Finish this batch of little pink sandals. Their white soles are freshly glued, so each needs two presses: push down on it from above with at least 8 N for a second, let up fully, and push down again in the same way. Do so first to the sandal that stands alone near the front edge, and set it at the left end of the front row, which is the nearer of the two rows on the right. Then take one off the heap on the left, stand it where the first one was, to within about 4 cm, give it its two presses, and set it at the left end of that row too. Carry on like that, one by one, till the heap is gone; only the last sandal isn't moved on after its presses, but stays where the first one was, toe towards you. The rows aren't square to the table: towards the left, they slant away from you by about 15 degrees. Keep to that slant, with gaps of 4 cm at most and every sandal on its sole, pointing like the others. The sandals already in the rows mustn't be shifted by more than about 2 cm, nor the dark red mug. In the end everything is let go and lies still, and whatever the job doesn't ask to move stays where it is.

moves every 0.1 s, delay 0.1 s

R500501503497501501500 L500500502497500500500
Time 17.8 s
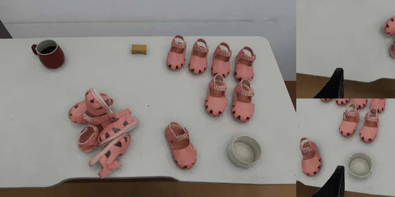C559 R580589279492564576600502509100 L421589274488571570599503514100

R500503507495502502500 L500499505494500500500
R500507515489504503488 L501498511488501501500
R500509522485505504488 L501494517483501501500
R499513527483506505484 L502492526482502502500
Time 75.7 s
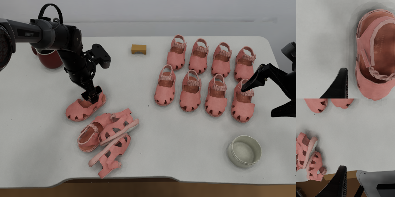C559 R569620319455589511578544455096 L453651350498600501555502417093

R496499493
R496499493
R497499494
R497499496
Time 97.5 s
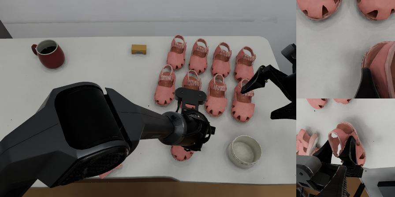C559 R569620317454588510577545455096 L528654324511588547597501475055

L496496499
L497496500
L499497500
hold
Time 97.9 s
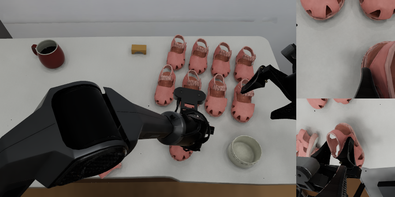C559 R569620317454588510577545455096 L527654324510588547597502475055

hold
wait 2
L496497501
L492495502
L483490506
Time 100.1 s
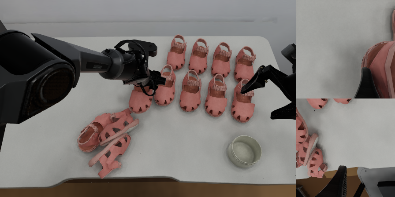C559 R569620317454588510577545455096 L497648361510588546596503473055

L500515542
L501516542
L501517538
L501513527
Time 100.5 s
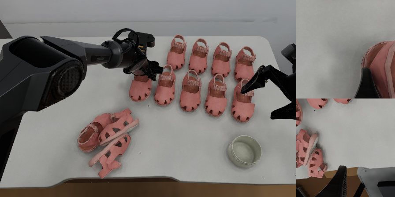C559 R569620317454588510577545455096 L497654374512588545596501472055

L500515520
L501516516
L501517515
L501512511
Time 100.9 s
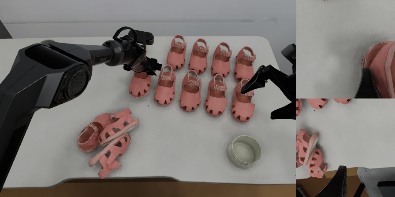C559 R569620317454588510577545455096 L496659380512589544596501472055

L501511508
L501509506
L501509506
L501509506
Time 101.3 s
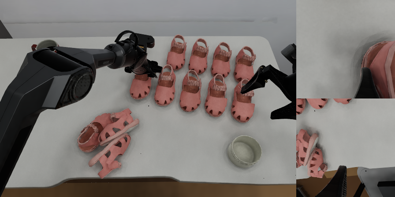C559 R569620317454588510577545455096 L496663380512589543596501472055

L501508507503499498490
L502507507503499498490
L502508507503500498490
L502507506
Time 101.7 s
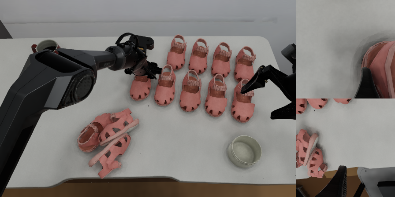C559 R569620317454588510577545455096 L496664380511589544596501473055

L502507506
L502506506502500498518
L502505506502500498518
L502506505502500498514
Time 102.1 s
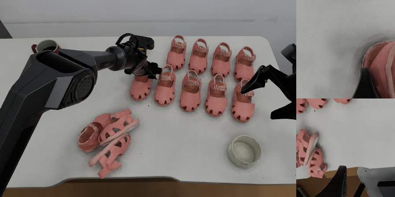C559 R569620317454588510577545455096 L496665380511589544596501473063

L502503506
L502500506
L501498504
L501498502
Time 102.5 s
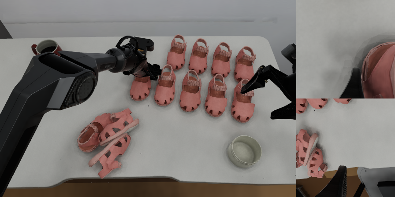C559 R569620317454588510577545455096 L497667381512589545596500472071

hold
hold
hold
R496502501 L499496497
R491504501498499499500 L498492495
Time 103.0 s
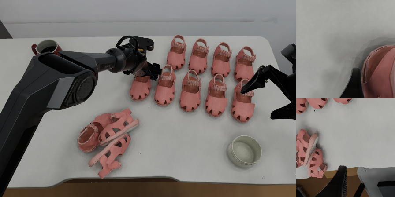C559 R568620317454588510577545455096 L497666382513588545596500473071

R481508503496499498500 L496482489
R473513505494499497500 L495472485
R469516509493500496500 L494466482
R468517511494500495500 L493464480
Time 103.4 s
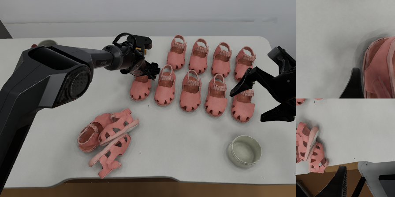C559 R561622316454589503578542454096 L495661379512588545596500473071

R467517511495501494500 L490466477498500499500
R466517510495501494500 L488468474497500499500
R466517511496502494500 L486471473496500499505
R465517511497502494500 L483473472495499498505
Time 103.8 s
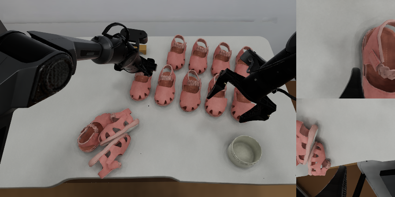C559 R549626317459591496580534451096 L491649372513589544596499474072

R465518511498503494500 L481474472494499498505
R465518511499504494500 L479474472493498498500
R465518511499505494500 L478475472493498498505
R464517512500506495500 L478476470493498499500
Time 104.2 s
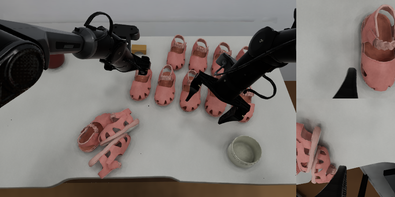C559 R537631319464593493581527448096 L486639364515590541597495475079

R464517512500506496500 L478477469492498499500
R464517512501506496500 L478477468492498499500
R463517512502507497500 L478477468492499499505
R463517511502508497500 L478477467492499499506
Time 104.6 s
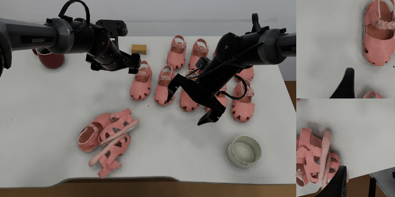C559 R525637320468595493579522443096 L480630357517592536597491478083

R463517512502509498500 L478477467492499499506
R462517512502509499500 L478477467491498499500
R462517512503509499500 L479477467491499499500
R462517512503509500500 L479477466491499499500
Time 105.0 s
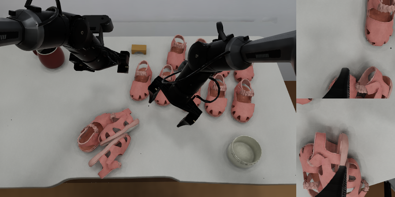C559 R512642322470595496574520435096 L473621349518593532597488481090

R462517511503510501500 L479478466491499498505
R462517512503511501500 L479478465491499498505
R463515511504511502500 L480479466492499498500
R467513511504509502500 L483481468492499499500
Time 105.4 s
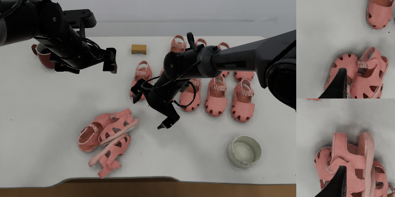C559 R500647324470595500566521428096 L466612340519594526598484485094

R475510509503507502500 L487487474493500499500
R483508508503505501500 L489490477493500499500
R489506507502503501500 L491492478494501499500
R491504507503502501500 L492493480494501499500
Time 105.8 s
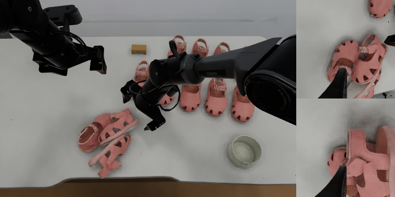C559 R492651325469595504560523423096 L462605335520595523598483487094

R492503506503501501500 L494495482495501499500
R493503506 L495496483495501499500
R494503505 L497498485495501499500
R495502505 L497498485495501499500
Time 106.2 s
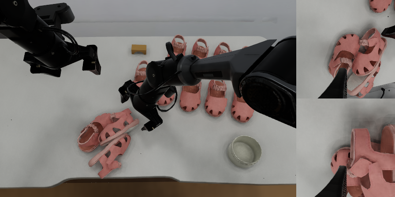C559 R491651325469595505558523422096 L460603332521596521598482488094

R496502505 L497498486496501499500
R497502505 L497497486496501499500
R497502505 L498498487496501499500
R497502505 L499501488496501500500
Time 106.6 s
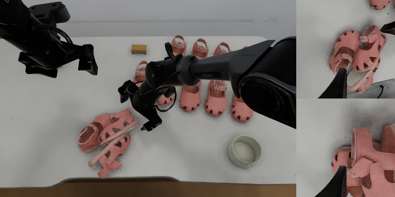C559 R490651325469595505558524422096 L459601330521596520597481489094

R498501504 L500502490497501500500
R499500502 L500502491497501500500
L500502491497501500500
L501503491497501500500
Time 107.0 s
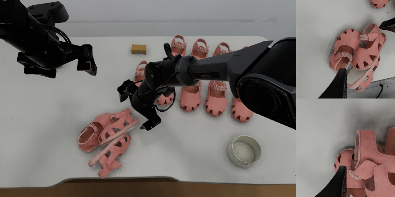C559 R490652326468595507558525423096 L458601330521596519597481489094

L501502492
L501501495
L500501497
hold
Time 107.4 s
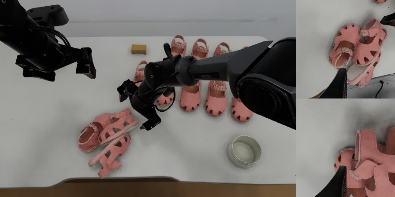C559 R490652326468595507558525423096 L458601328521596517597481489094

hold
hold
hold
R498505501500501501500
R497511502
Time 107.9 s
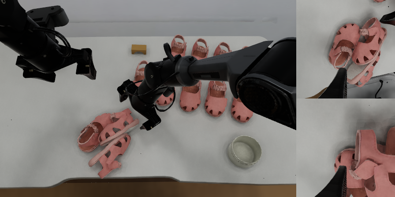C559 R490652326468595507558525423096 L458601327521596517597480489094

R493520503501502502500
R489526503
R487529503
R487528503
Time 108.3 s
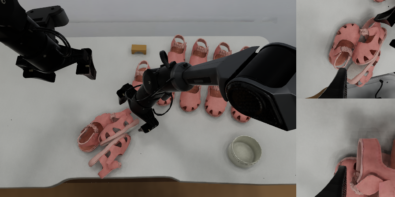C559 R488659327468594508557526422096 L458601327521596517597480489094

R490522503
R492516502
R495509501
R496504501
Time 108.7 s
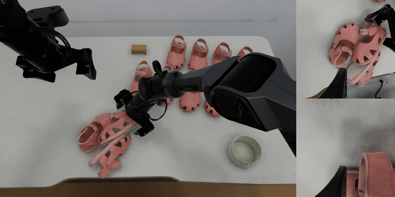C559 R485667328468594508557527422096 L458601327521596517597480489094

R497501500500500501460
R498500500500500501460
R498500500500500501460
R499500499500500501460
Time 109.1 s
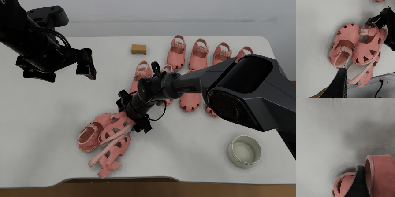C559 R484668328467594509557527423062 L458601327521596517597480489094

R499500499500500501460
R500500499500501501460
R500500499499501500460
R501492499
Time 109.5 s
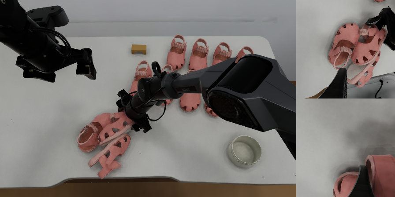C559 R484667328466594509557528423059 L458601327521596517597480489094

R502484498
R502466498
R502449499
R502447498
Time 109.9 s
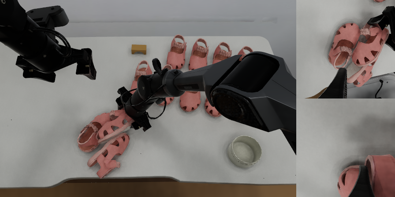C559 R483662329466593510555529422059 L458601327521596517597480489094

R503453498
R504473497
R504487497
R504495498
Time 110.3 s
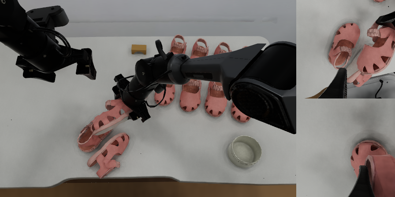C559 R483649329465593510555529422059 L458601327521596517597480489094

R503496498
R503496499
R503496499
R502496499
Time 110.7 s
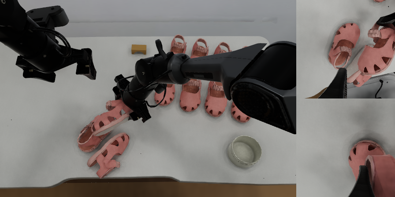C559 R483649329466594509556528422059 L458601327521596517597480489094

R501497499
hold
hold
hold
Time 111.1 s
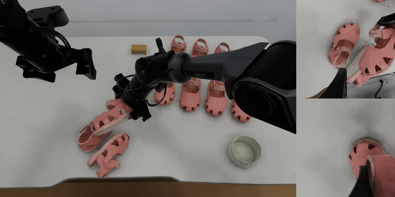C559 R484648329466594509556528422059 L458601327521596517597480489094

hold
R502500505501498502490 L503504502499500497500
R504500509502496504490 L505508503498501494500
R508499520504492508490 L511519507495502489500
R511498531505490512490 L515529511493503484500
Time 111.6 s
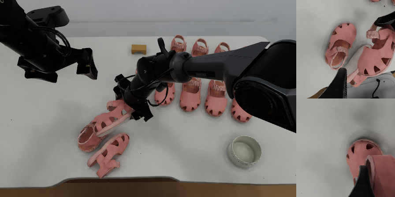C559 R485648329465593508560529425059 L459602328526595516596476488094

R513497541507488516490 L518535513491503481500
R514499544508487517490 L520536513491503479500
R513502540507486516490 L520535513492503479500
R510501535506487515490 L518531512493504481500
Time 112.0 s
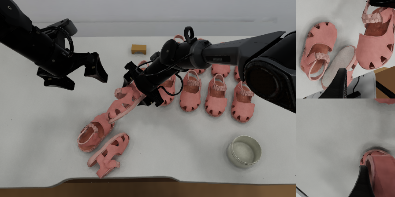C559 R489647341449586508563543435059 L465613331546589505589455489094

R506500525505490512490 L514523510495503485500
R503499517503493508490 L512518509496503487500
R500500511502496506490 L512514507496503489500
R500501509501497504490 L511512506496503490500
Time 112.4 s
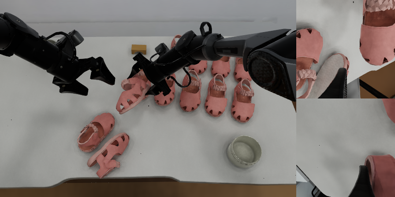C559 R492648349439579505564554445059 L470622334560580500580441490094

R500501508501498504490 L509510504496502491500
R501501508501499503490 L507508503497502492500
R501501507500499503490 L506505502497502494500
R500501506 L506505503498502494500
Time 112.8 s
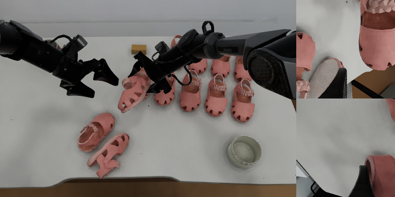C559 R492648351436577504564556447059 L472626335566575496575434491094

R499501505 L506505503498502494500
R499501504 L506506502497502494500
R499502504 L505504502497502495500
R500502504 L504502501498502496500
